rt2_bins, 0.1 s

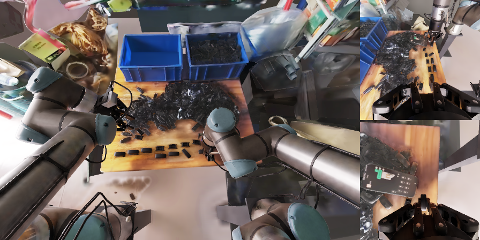R 280 -76 48, 0 0 -100, -100 -4 0, 19. L 370 236 172, -1 -53 -85, -100 1 0, 38. Camera 72 62 768, 46 -4 -89, -5 -100 2

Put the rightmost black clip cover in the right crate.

0 128 128 128 128 128 128 255 128 128 128 128 128 128 144
